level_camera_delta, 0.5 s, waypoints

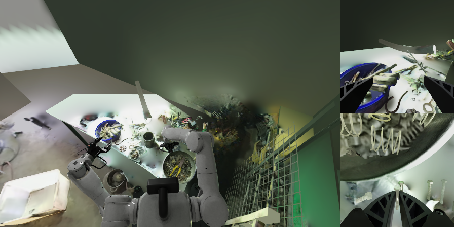R -18 1110 541, 0 100 1, -99 0 -16, 4. L -474 935 529, 30 27 91, 95 -1 -31, 90. Camera 1147, -1 77 64, 100 1 0

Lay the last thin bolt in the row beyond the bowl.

R468516494500493500496
